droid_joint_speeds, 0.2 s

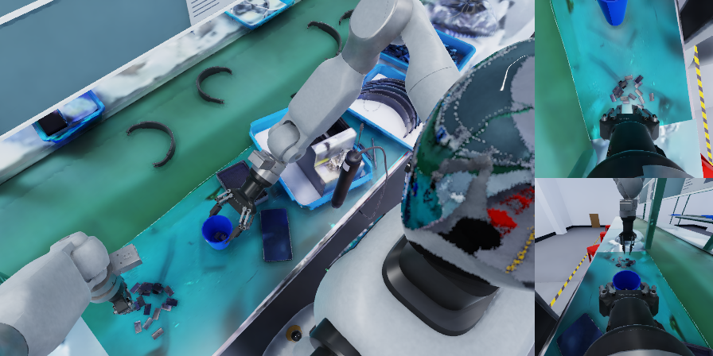R joints -145 -64 60 100 80 24 -14, 396 56 85, 3 85 -53, 100 -4 0, 73. L joints 126 46 -48 -101 -38 15 41, 420 318 43, 0 -1 -100, -97 23 0, 29. Camera 37 236 964, 37 -38 -85, -71 -70 0

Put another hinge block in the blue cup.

[0.00, 0.00, 0.00, 0.00, 0.00, 0.00, 0.00, 0.41, 0.01, -0.01, 0.00, 0.02, -0.01, 0.01, 0.00, 0.70]
